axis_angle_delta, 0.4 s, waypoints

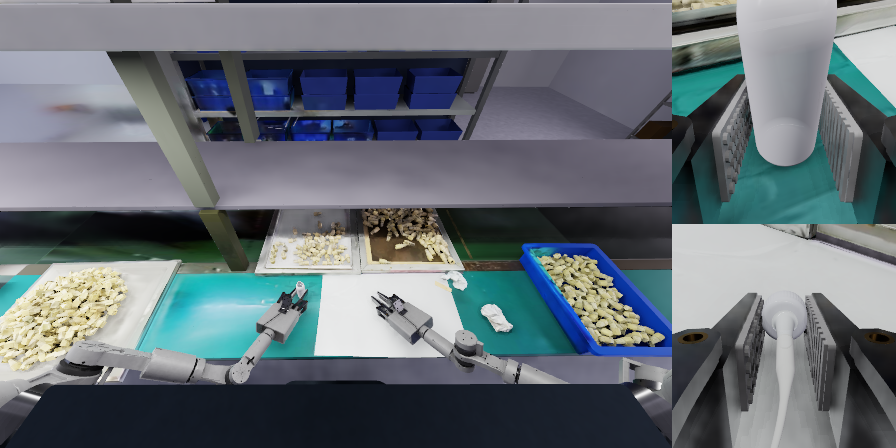R 437 -154 24, 73 52 -44, 58 -81 1, 19. L 456 130 31, 86 -33 -40, -36 -93 0, 29. Base. Camera 59 1 818, 69 0 -73, 0 -100 0

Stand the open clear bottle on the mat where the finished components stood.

right position: 0.0 0.0 -0.6; gripper: 1.6
left position: 0.0 -0.1 -0.2; rotation: -0.72 0.34 -0.60 0.4; gripper: 2.3
base: 0.0 0.0 0.0
